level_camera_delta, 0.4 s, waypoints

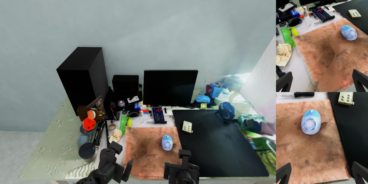R 183 643 259, 10 62 78, 99 0 -13, 90. L -62 578 269, 43 50 76, 87 0 -49, 89. Base. Head 0 40. Camera 742, 0 64 77, 100 0 0

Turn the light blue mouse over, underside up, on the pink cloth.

R500500500500500500499 L500500500 B519505500
